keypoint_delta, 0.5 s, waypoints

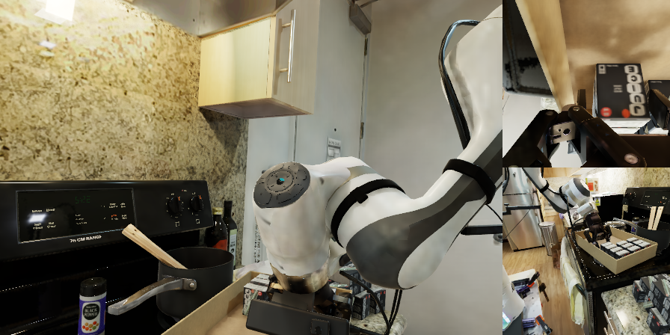R 130 273 561, 28 75 60, -91 1 40, 64. Camera 325, 0 0 100, 100 -5 0

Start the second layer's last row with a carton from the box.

R495501496474498517523496493
